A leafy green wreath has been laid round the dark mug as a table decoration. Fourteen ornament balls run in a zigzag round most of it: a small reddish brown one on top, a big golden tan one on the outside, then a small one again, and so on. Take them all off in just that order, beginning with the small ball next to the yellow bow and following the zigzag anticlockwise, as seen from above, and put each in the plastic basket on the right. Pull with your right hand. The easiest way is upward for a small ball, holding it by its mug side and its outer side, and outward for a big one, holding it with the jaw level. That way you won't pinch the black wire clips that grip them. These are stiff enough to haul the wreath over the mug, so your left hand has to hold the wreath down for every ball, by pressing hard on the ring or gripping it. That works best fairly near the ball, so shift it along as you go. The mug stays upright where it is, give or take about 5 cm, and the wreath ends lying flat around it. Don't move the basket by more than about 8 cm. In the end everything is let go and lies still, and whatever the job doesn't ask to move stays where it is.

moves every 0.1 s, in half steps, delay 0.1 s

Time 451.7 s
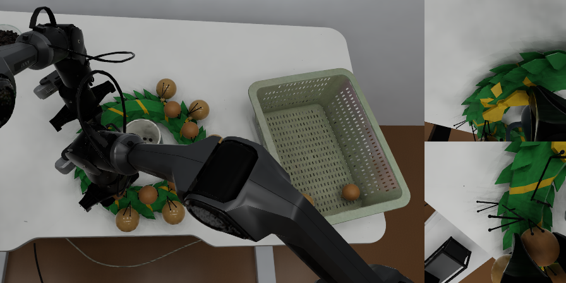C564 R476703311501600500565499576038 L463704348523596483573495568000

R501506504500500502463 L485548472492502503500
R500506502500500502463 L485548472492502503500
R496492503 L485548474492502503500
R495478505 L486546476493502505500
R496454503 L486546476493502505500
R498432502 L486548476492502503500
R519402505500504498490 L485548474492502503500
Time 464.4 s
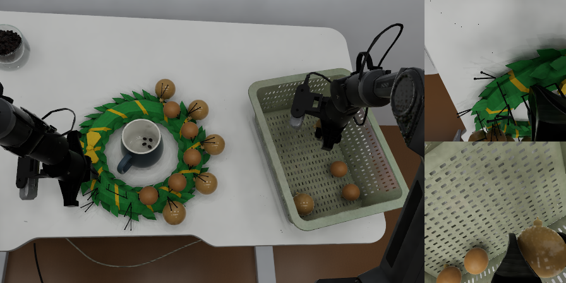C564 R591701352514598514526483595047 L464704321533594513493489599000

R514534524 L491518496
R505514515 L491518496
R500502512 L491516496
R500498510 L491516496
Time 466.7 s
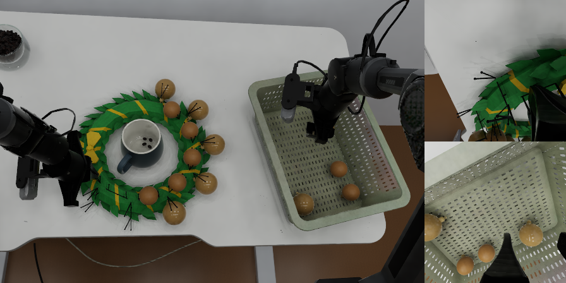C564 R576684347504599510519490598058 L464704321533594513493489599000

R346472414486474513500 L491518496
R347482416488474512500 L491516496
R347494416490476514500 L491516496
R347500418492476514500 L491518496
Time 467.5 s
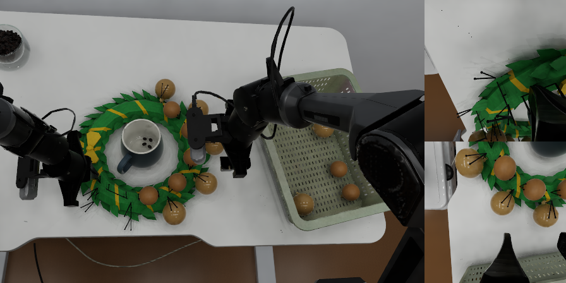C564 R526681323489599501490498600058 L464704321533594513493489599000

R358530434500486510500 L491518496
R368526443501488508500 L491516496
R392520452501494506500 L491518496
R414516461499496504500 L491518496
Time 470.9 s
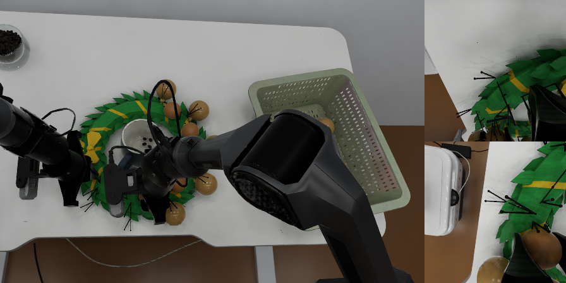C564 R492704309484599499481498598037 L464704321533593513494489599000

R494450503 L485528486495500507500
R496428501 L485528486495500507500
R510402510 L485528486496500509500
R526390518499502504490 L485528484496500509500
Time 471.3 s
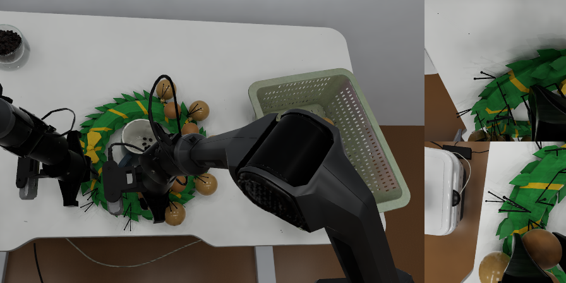C564 R492699309483598499482498598037 L464704321533593513494488599000

R577404533494506501490 L486524488495498507500
R618416546488508502490 L486522490495498507500
R646436555486510502490 L489518494497498507500
R653450558486510502490 L491516496497498505500
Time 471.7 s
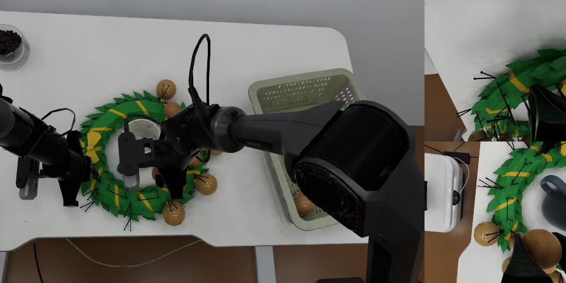C564 R502683316479598498485499599037 L464704321533593513494489599000

R655466557486510502490 L491516496497500505500
R657476557484508503490 L491516496497500507500
R658486555485506505490 L491518496497500507500
R656490553485506505490 L491518496
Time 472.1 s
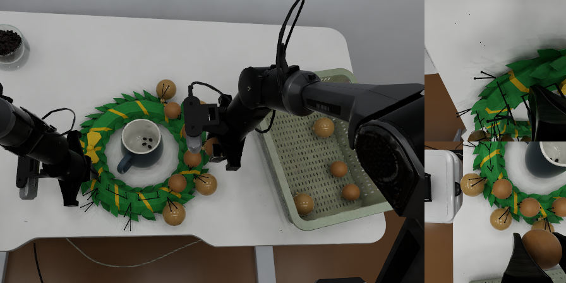C564 R526678327477597493493506600037 L464704321533593513493489599000

R650498556487506506490 L491518496
R650510556487506504490 L491516496
R635530549487504504490 L491518496
R617542542487504504490 L491518494
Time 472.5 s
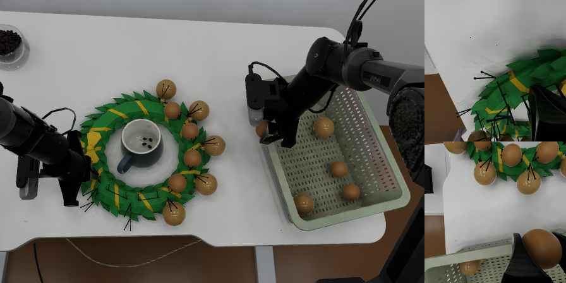C564 R551679338473596489498511599037 L464704321533594512493489599000

R581570532489502504490 L491516496
R553594525491502504490 L491518496
R525608516494500503490 L491518494
R509612517 L491518496
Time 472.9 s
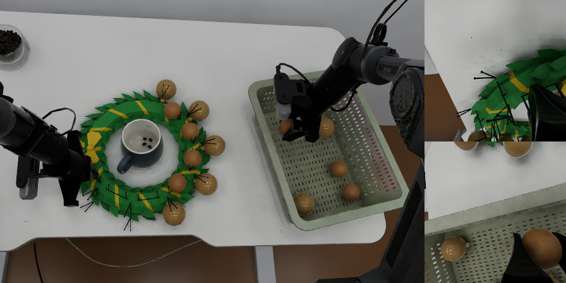C564 R564691344471594484501517599037 L464704321533594512493489599000

R502592514 L491518494
R502572512 L491516494
R501538508 L491518494
R501516504 L491518496
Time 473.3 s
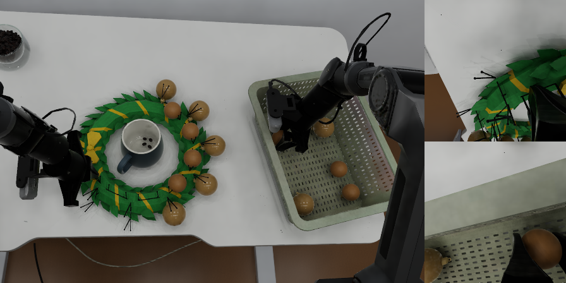C564 R565707345471594484501517598037 L464704321533594512493489599000

L491518494
L491518494
L491516496
L491516496
L491518494
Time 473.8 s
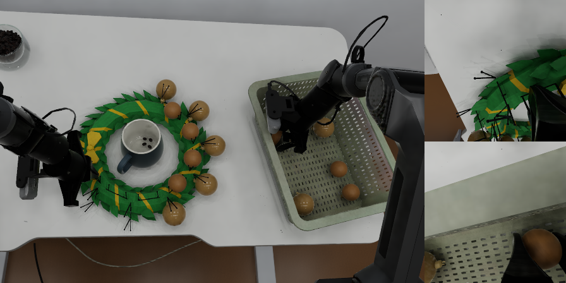C564 R565708346471594484501517599037 L464704321533594512493489599000

L491518494
L491518496
L491518494
L491518494
L491518494
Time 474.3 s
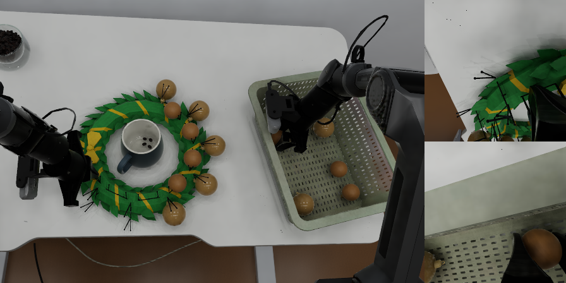C564 R564708346471594484500517599037 L464704321533594512493489599000

L491518496
L491518494
L491518494
R502498500500502500514 L491518494
R502494500500502500513 L491516494
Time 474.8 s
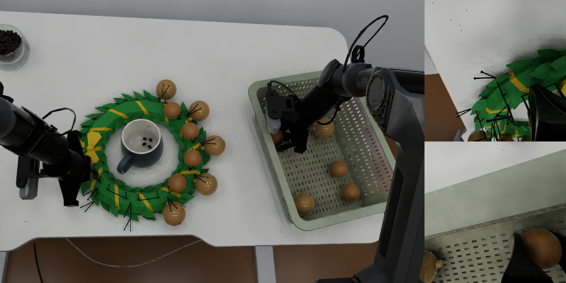C564 R564708345471594484500517599038 L464704321533594512493489599000

R503464495498502500511 L491518494
R506432489498502498500 L491518494
R505390481497510494500 L491518494
R505366473496516489500 L491518496
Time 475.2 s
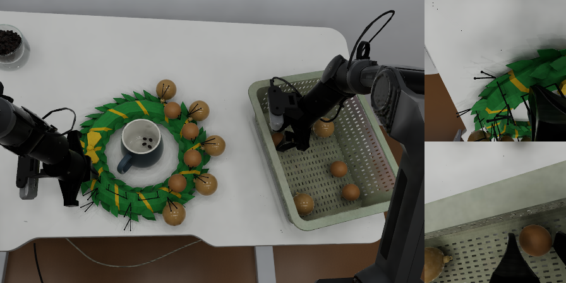C564 R564702345470594484501518598049 L464704321533594512493489599000

R489378459495524485505 L491518494
R471396450494530481505 L491518494
R431430431496540478509 L491518496
R402454418496550476507 L491518494
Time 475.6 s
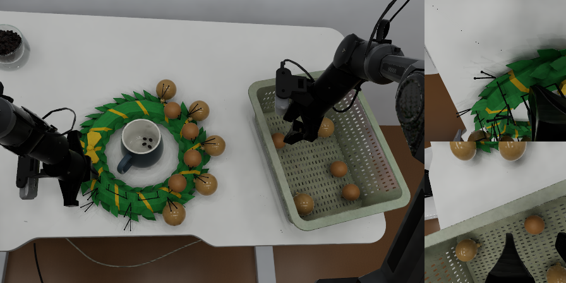C564 R562683340475596486517519597055 L464704321533594512493489599000

R380480412500558476509 L489518494
R373498413504564475506 L491518494
R369512418508568476507 L491518494
R370522420510572478500 L491518494
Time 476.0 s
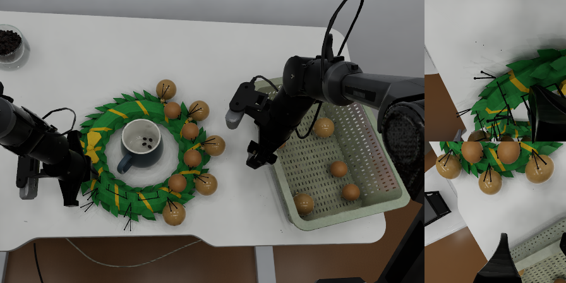C564 R542680324486598488547518586066 L464704321533594512493489599000

R372530421511572482500 L491518494
R374536421511570484500 L491518494
R383544424508560486500 L491518494
R392544428508550488500 L491518494
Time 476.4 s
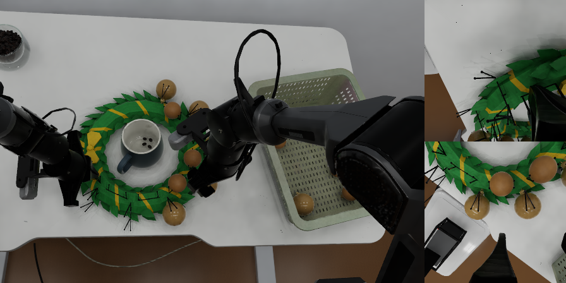C564 R522684310496600495577506563069 L464704321533594512493489599000

R407534448507532495500 L491518494
R422526459508522499500 L491518494
R452516480506510501500 L491518494
R475508494504504501500 L491518494
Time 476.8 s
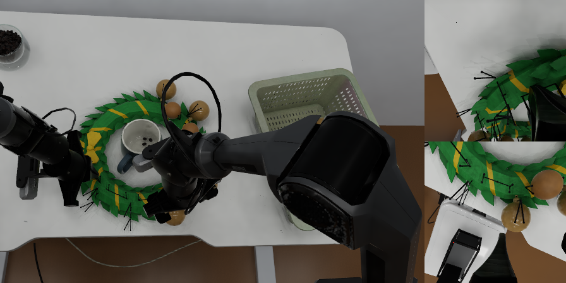C564 R508690301502600498588500548069 L464704321533594512493489599000

R488502502 L491518494
R491500506 L491518494
R493500505 L491518494
R492500503 L491516494
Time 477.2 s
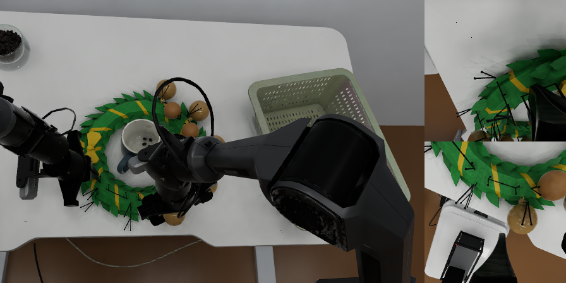C564 R507691300502600498589499546069 L464704321533594512493489599000

R494500503 L491518494
R496500501 L491518494
L491518494
L491518494
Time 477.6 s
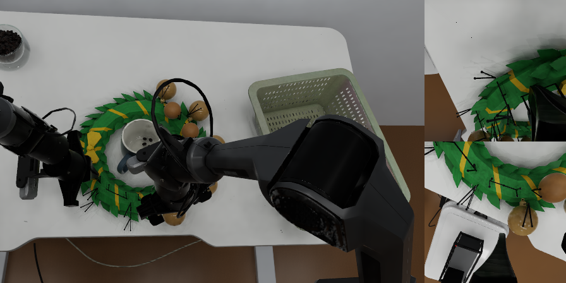C564 R506691301501600499588499547069 L464704321533594512493489599000

L491518494
L491518494
L491516494
R500522502 L491516496
R501544504 L491518494
R501566506 L491518494
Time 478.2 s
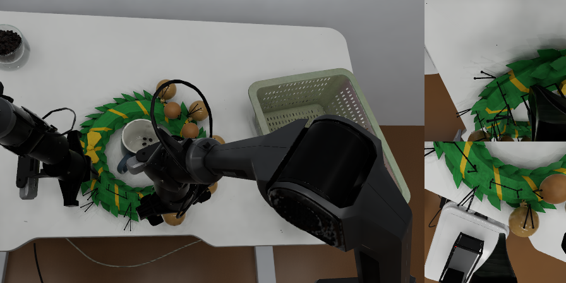C564 R506692301501600499588499547069 L464704321533594512493489599000

R499574506 L491518494
R499564508 L488520492
R497552509 L488522490497500507500
R497534509 L486524490497500507500
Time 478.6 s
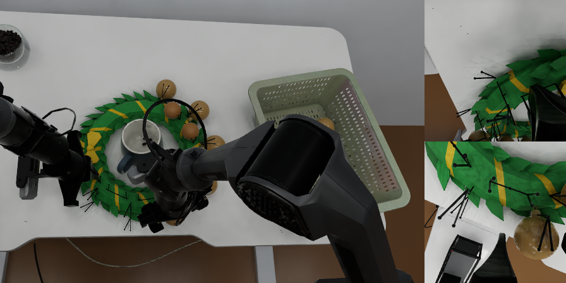C564 R506704300502600499588499548069 L464704321533594512494489599000

R497522509 L486524488497500507500
R499510508502502502490 L485526486495500507500
R501504508502502502490 L483528485495500507500
R501502506500502502460 L485528484495500507500
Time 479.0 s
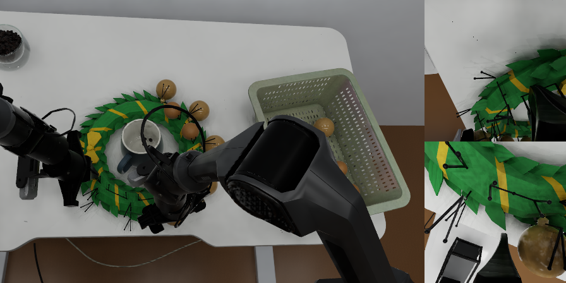C564 R506707300501600499588499548062 L464704321533593513494489599000

R501500506500502500460 L485528486495500507500
R501500504500502500460 L485528484496500509500
R501500504500502502460 L483528485496500509500
R501500504500500502460 L485528484495500507500
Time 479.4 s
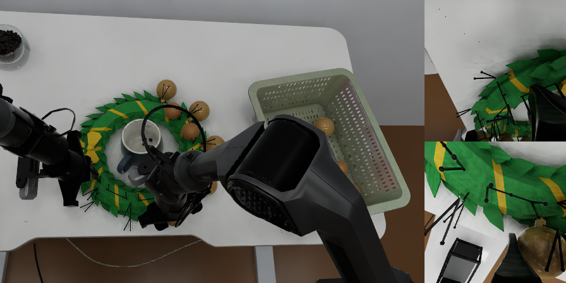C564 R506707301501600500588499547047 L464704321533593513494489599000

R505496493 L485528486495500507500
R511492484 L485528486496500509500
R519484468 L485528486496500509500
R528478454 L483528487494500509500
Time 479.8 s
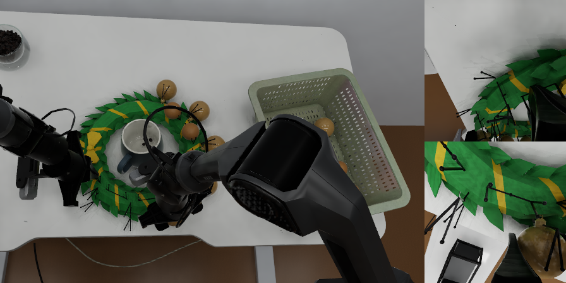C564 R506707301499600501588500547047 L464704321534593513494488599000

R542460442497502494490 L483528485496500509500
R550444438495502493490 L485528486495498507500
R572422461495508495490 L486524488495500507500
R597410476495514493490 L488522490497500507500
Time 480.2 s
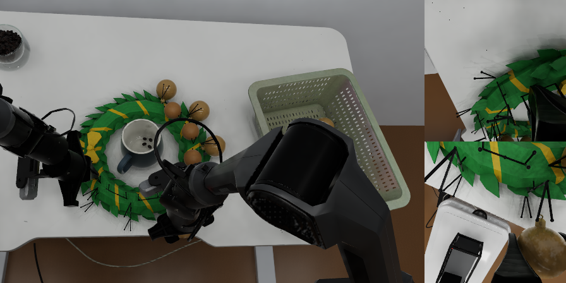C564 R512701293500600500589500546047 L464704321534593513493489599000

R632410499492526491490 L489518494497500507500
R653418517490536492490 L491516496497500507500
R665430527490540492490 L491516496497500507500
R668438529490542492490 L491518494497500505500
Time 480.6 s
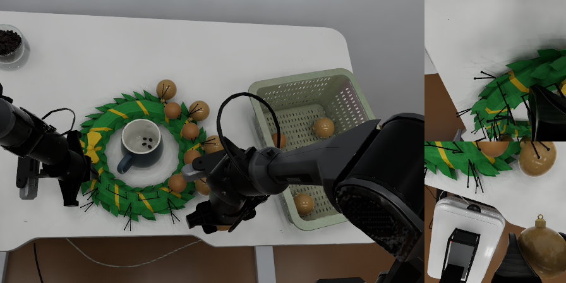C564 R531687296502600498595499532047 L464704321533593513493489599000

R668452531490544492490 L494504503
R670462532490544492490 L500490510
R669488535490544490490 L499468508499500506500
R667508535490542488490 L501448506501502506500
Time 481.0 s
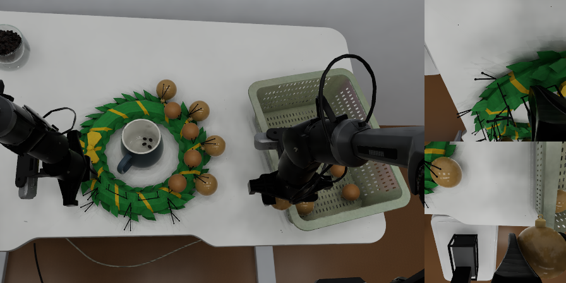C564 R558680304504600494600496505047 L463704320531594511494491599000

R649548536491534483490 L513438504502512514500
R634580535490528479490 L519440493502524520500
R603602528493518481490 L540454474498546533500
R576610529497514484490 L554464464498564543500
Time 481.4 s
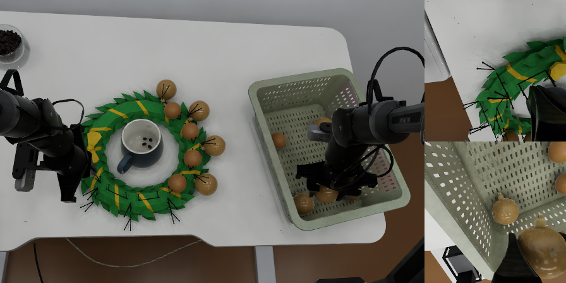C564 R582688309511598486598487485047 L464697319524597509504490599000

R549594522498508490490 L563472456496568543500
R531576517499504494490 L561476454495564540500
R518542509 L537484471494540525500
R509518504 L516490485497518515500
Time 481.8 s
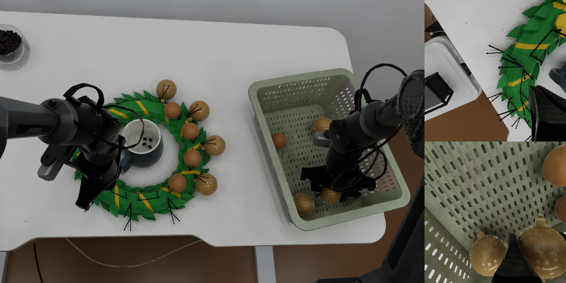C564 R590704313515598486597482481047 L475693312505600501542497591000

R504504499 L502494500499504506500
L497494505
R501500496 L501494506
L501492506
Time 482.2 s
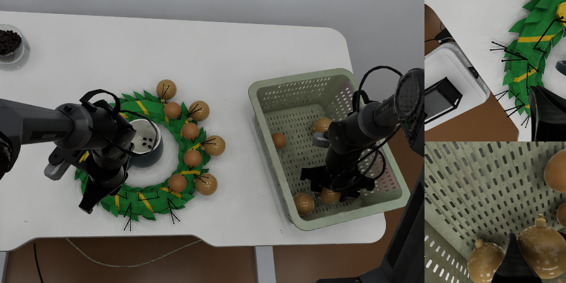C564 R591705313516598486596482481047 L476693311501600499546500589000

L501494504
L500496502
hold
hold
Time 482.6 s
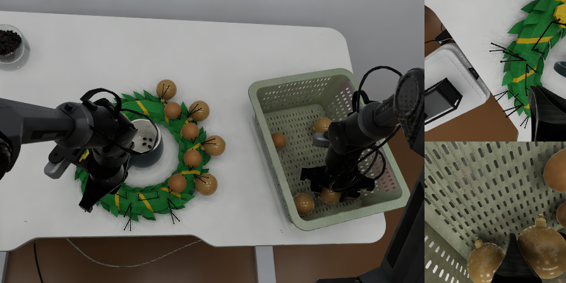C564 R591705313516598486596482481047 L476693311500600500546500589000

hold
R502498498498500498514
R502496498500500498512
R492472501500500502510 L505524503
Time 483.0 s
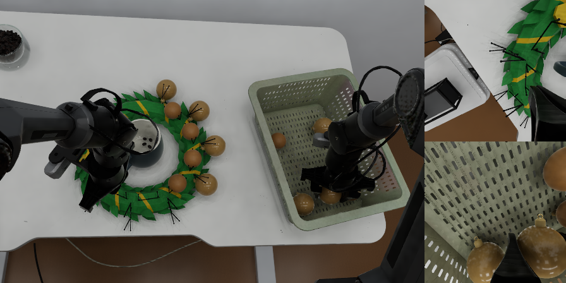C564 R591705313516598485596481481053 L476693311500600500546500589000

R480450504501502504500 L509550506
R456410506500506512500 L509564506
R436382507502512520500 L507564505
R402382508501518526500 L505552503
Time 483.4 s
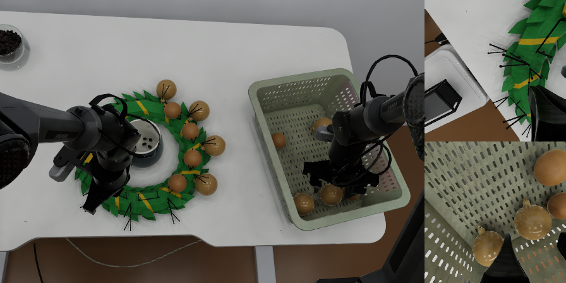C564 R588696314514598485596483478058 L476699311499600499546501589000

R375394508501524528500 L505544505
R343428510500532524500 L500538498
R325454511499538518500 L494536491
R315482511499544514500 L494528491
